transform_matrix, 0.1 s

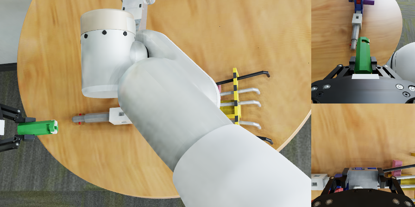R 533 -6 52, 19 1 -98, 8 -100 0, 47. L 459 239 65, 12 -78 -61, -99 -16 0, 22. Camera 309 -208 715, 28 31 -91, 10 -95 -29
right matrix: 0.979 0.082 0.187 0.533 0.082 -0.997 0.012 -0.006 0.188 0.003 -0.982 0.052; gripper: 0.047
left matrix: 0.099 -0.987 0.123 0.459 -0.605 -0.158 -0.781 0.239 0.790 0.003 -0.613 0.065; gripper: 0.022

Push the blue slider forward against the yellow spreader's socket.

right matrix: 0.979 0.083 0.187 0.532 0.082 -0.997 0.012 -0.002 0.188 0.003 -0.982 0.052; gripper: 0.002
left matrix: 0.098 -0.987 0.123 0.459 -0.605 -0.158 -0.780 0.238 0.790 0.002 -0.613 0.065; gripper: 0.000
